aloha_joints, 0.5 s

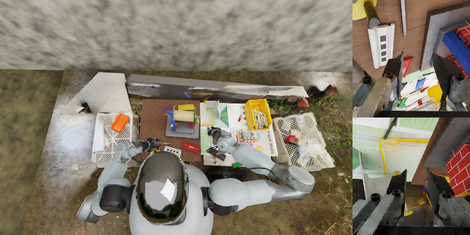R joints -10 12 -55 123 -83 19 -36, 414 -256 120, 54 15 -83, -18 98 6, 24. L joints 80 -56 -23 -128 -146 -12 -66, 299 93 112, 29 -55 -78, 92 -6 39, 34. Camera 63 -34 1337, 33 1 -94, 3 -100 0
[1.398, -0.977, -0.398, -2.241, -2.548, -0.212, -1.149, 0.37, -0.180, 0.203, -0.964, 2.148, -1.453, 0.327, -0.630, 0.26]

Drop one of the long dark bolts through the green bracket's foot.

[1.398, -0.977, -0.398, -2.241, -2.548, -0.212, -1.149, 0.38, -0.356, 0.413, -0.852, 2.131, -1.254, 0.054, -1.129, 0.24]
